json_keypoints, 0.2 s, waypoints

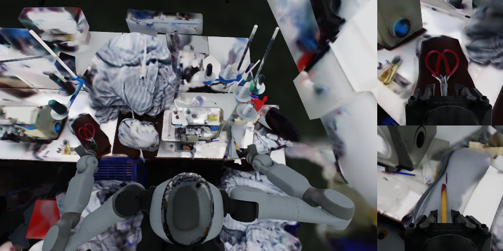R 325 -332 65, 44 18 -88, 37 -93 0, 27. L 313 655 102, 56 42 -72, 60 -80 0, 42. Camera 29 3 1348, 33 1 -94, 5 -100 1
{"right": {"points": [272.8, -352.9, 170.6, 316.4, -310.1, 64.7, 333.8, -353.3, 64.6]}, "left": {"points": [246.0, 605.0, 188.3, 331.6, 630.5, 102.4, 294.6, 680.0, 102.4]}}

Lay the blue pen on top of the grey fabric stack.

{"right": {"points": [273.3, -351.8, 172.8, 316.6, -308.0, 66.9, 334.8, -353.2, 66.9]}, "left": {"points": [246.1, 605.1, 188.1, 331.6, 630.5, 102.2, 294.8, 679.9, 102.2]}}
